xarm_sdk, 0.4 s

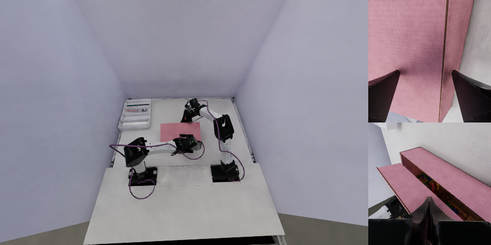R 376 15 112, 5 75 -65, 7 -66 -75, 0. L 217 -2 87, 60 -25 -76, -78 2 -62, 87. Camera -167 16 957, 54 -3 -84, -3 -100 1
right.set_servo_cartesian([376.2, 14.9, 111.7, -131.1, -4.8, 0.4])
right.set_gripper_position(0)
left.set_servo_cartesian([217.2, -2.2, 86.5, -140.7, -10.6, -99.7])
left.set_gripper_position(791)

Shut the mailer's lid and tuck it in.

right.set_servo_cartesian([361.3, 15.0, 81.6, -131.6, 0.5, 1.8])
left.set_servo_cartesian([225.7, -3.5, 80.6, -149.7, -12.8, -97.4])
left.set_gripper_position(798)
